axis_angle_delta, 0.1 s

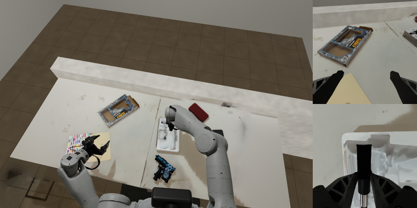R 547 -28 30, 17 2 -99, -99 2 -17, 22. L 358 398 153, 74 -33 -59, -39 -92 2, 82. Camera 77 49 1173, 48 3 -88, 8 -100 1

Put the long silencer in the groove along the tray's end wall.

right position: 0.1 0.0 -0.2; rotation: 0.49 -0.76 0.42 0.1; gripper: 3.4
